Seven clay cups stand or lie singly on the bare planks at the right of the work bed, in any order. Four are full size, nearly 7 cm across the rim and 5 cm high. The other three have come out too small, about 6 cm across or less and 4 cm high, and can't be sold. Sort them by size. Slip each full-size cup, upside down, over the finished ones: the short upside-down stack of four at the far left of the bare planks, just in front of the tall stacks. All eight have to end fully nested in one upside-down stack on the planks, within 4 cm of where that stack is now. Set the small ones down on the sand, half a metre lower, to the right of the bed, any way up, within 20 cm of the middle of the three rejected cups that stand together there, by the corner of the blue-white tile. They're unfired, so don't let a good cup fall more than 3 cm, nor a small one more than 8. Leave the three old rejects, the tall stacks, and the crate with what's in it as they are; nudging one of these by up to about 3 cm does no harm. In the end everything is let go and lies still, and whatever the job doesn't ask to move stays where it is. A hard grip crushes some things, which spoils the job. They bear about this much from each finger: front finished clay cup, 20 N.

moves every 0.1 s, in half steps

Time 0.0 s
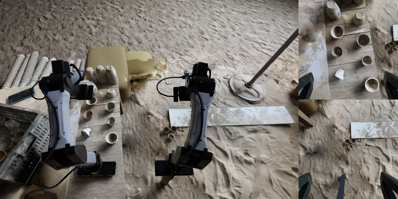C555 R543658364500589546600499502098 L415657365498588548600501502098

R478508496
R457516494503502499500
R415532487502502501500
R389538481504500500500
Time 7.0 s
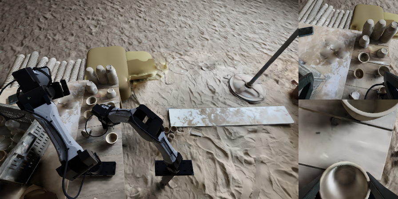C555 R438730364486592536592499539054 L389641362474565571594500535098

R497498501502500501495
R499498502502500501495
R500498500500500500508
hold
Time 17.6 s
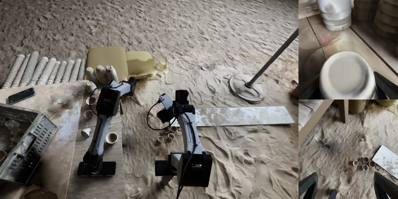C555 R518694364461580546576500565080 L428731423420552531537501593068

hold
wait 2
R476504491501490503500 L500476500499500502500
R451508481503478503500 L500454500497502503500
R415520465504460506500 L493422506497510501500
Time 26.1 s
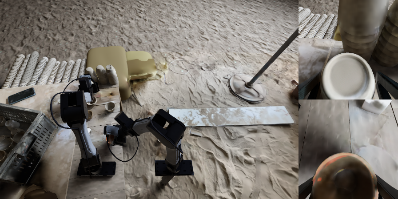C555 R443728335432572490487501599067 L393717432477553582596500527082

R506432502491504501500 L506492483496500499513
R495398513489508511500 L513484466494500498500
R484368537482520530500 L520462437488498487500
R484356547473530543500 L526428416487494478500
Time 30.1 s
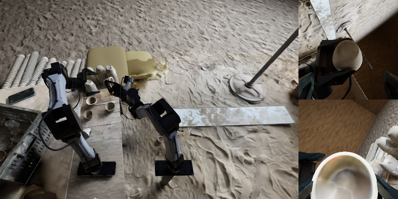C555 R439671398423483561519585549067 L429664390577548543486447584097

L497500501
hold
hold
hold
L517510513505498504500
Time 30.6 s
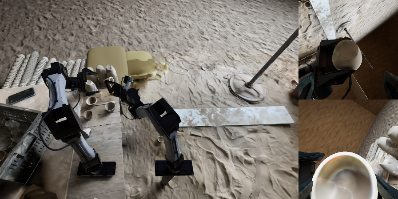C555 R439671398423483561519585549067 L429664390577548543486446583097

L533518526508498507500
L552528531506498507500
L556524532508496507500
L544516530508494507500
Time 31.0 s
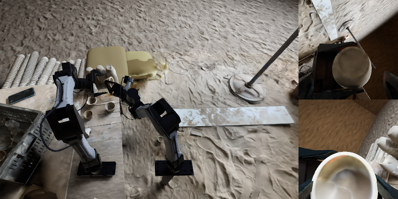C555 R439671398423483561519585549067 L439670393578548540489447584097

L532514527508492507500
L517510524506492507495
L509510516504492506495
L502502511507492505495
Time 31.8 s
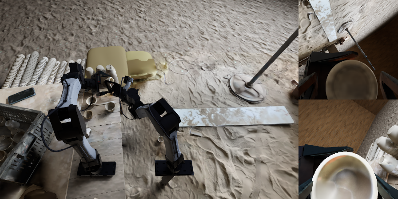C555 R439672398423483561520585549067 L443673397577548542488447584086

L496492499504496506495
L498494499505496504495
L498496499503498503495
L499500502502498501495
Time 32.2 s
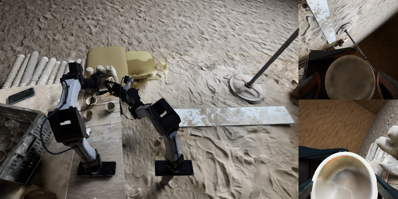C555 R439672398423483561520585549067 L443672396575549544488445582079

L499502502500500500495
L499502502500500500495
L500502500498500499495
L500502500498500499495
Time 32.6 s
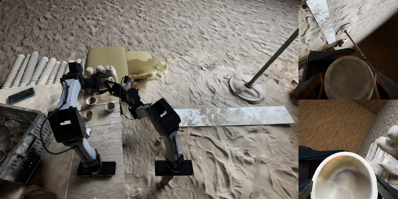C555 R439672398423483561520585549067 L443672397575549544488444582072

L500502500498500499495
L500502500500500500495
hold
hold
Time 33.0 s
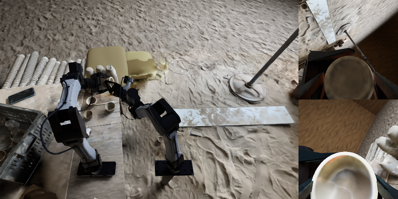C555 R439672398423483561520585549067 L443672396575549544488445582067

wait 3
L500502500500500500495
L500500500500500500495
hold
hold
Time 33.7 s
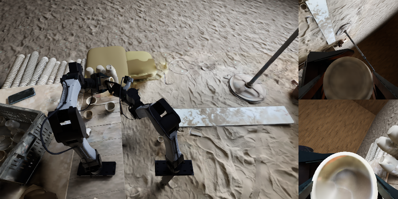C555 R439672398423483561520585549067 L443672397575549545488444582063

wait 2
L501502498498500499495
L501502498498500499495
L501502498498500499495
L501502498498500499508
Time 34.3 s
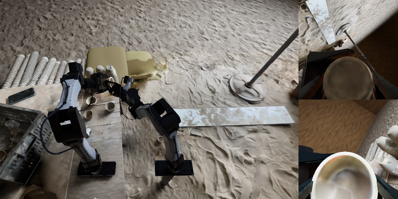C555 R439672398423483561520585549067 L443672397575549545488444582063

hold
hold
hold
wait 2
R500500500500500500522
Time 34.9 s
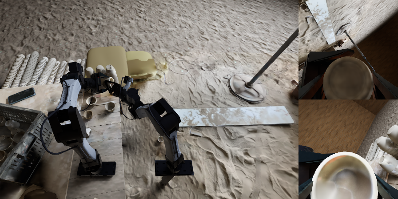C555 R439672398423483561520585549072 L443672397575549544488444582063

R500500500500500500522
R500500500500500500513
L499494504
L498494506
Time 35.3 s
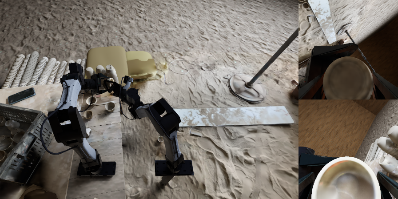C555 R439671398423483561520585549088 L443673396575549543487446583063

L500494506
R520502488503500499500 L474502501505502504500
R536504478 L450510496504504506500
R560522455503500493500 L425518499512512524500
R573524434503500486500 L409526504519516539500
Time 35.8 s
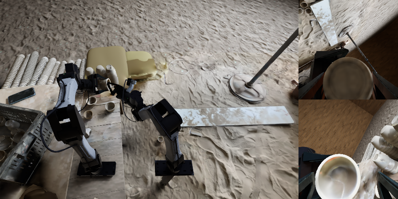C555 R445676395423486563523585547088 L436675396573553543492443582063

R553532424508496469500 L406528505525524557500
R524538426512492453500 L405530502528528566500
R501558441512492436500 L402530505530530572500
R493588450508492424500 L398532508530530573500
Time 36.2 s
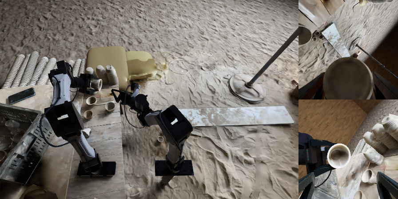C555 R451679387422497562539576553088 L422678398560566545519434572063

R491612456504494416510 L398532510529530575500
R490624458504494412510 L398532514530530578500
R492622465506496412505 L400530520532528579500
R496610473508498413500 L400526526534528579500
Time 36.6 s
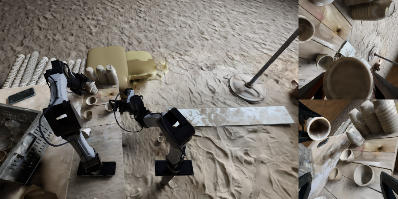C555 R449694382424527559563553556098 L410682399541578548551437559063

R493596480511500414500 L411526532536528580500
R493596484511500414500 L420520536539528582500
R494600489509500420500 L429510541542528585500
R497604490506500423500 L434498550546528586500
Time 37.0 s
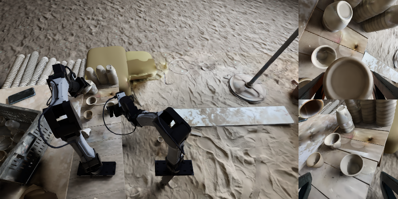C555 R445704381436548561576524561098 L400691401522582553576452543063

R501588492504500435500 L440492556548528587500
R498568493503500448500 L450492562549528585500
R501548496502502462500 L464496561546524580500
R503536499500502472500 L472492562544522575500
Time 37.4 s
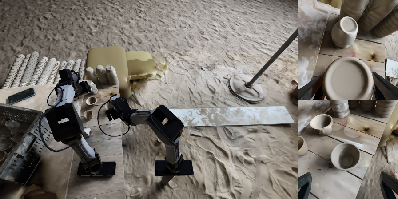C555 R443712381448559561579505562098 L397698406503578562594476526063

R508526497498502482500 L480486559540518563500
R507520494498502489500 L486476554538514553500
R505516491499502491500 L484472543532508540500
R504516491498502493500 L481472531525504529500
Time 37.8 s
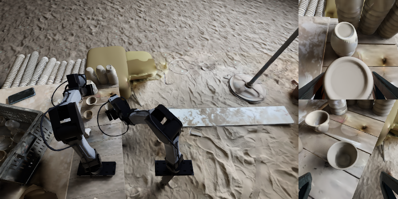C555 R444713382451561562579501561098 L398703410494572569598493516063

R504516491498500493500 L480468524520502521500
R502516488496500494500 L481464521518500515500
R502514490496500494500 L485466518515500512500
R501512492 L487470517513500511500
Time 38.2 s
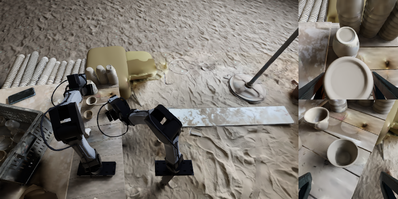C555 R444715381452563562579500561098 L397702411492570571599496515063

R501506496 L488472515513500511500
L488472515511500511500
L491474512510500508500
R499496502 L493480506509500505500
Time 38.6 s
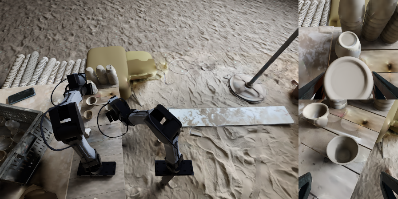C555 R444716380453564561579499561098 L396700412490568573599499515063

R499496502 L496482505506500502500
R499496502 L497488503
R499496502
R497496501
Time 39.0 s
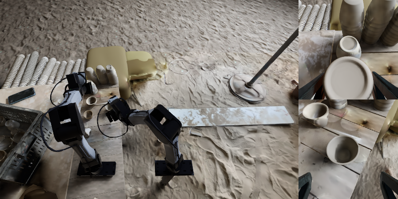C555 R444716380453564561579499561098 L395699413489566575599500515063

R497496501
R499496502
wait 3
R480514514 L503500525
R460530527503500503500 L505498549496502499500
R452548546 L498500578
R458558553502502501500 L497516591493500497500
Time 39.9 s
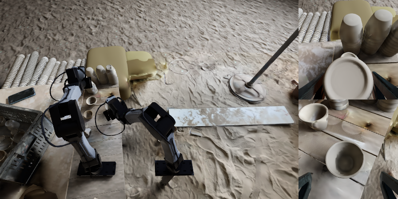C555 R439721385453564561579499561098 L395693422490562577599500513063

R469548548 L497538574491498496500
R471532542 L496550556491498496500
R478520530501498503495 L495564530493496497500
R482518523502498501495 L493574519494496498500
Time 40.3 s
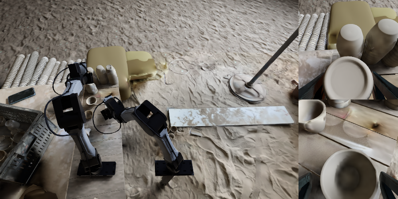C555 R433727390453563562579500561095 L394696431491563577599500512063

R490514515500498500495 L495580509494496498500
R495512507500498500495 L494584504496496499500
R500510504500498500495 L496586499494496498500
R501508503500498500495 L497582497494496498500
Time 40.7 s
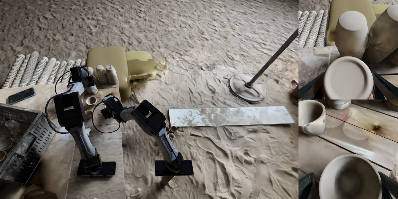C555 R432727391453563562579500561088 L393704432490564576599500513063

R501508503500498500495 L497570497494496498500
R503510503500498500495 L497564497494496498500
R503508503500498500495 L497554497494496498500
R504508501498498499495 L498548495494496498500
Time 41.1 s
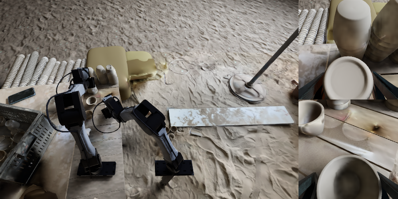C555 R432728392453563562579500561081 L393708432490564576599500513063

R503506499499498497495 L498544495493496497500
R501504496499498497495 L498544493493496497500
R501504496499498497495 L498544493493496497500
R501504496498500499495 L500544494493496497500
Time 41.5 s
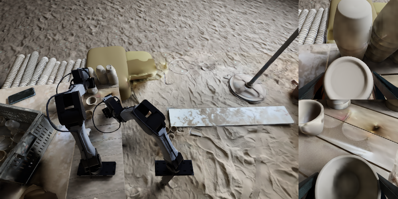C555 R432728392452563562579499561074 L393709432490564576599500513063

R501504498498500499495 L500540494493498497500
R501504498498500499495 L500526496
R501504498500500500495 L501508498
R501504498500500500495
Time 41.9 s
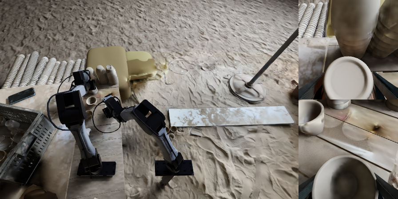C555 R432728392452563562579500561068 L393713431490566574599499514063

hold
hold
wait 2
R501502498500500500495
R503502499500500500495
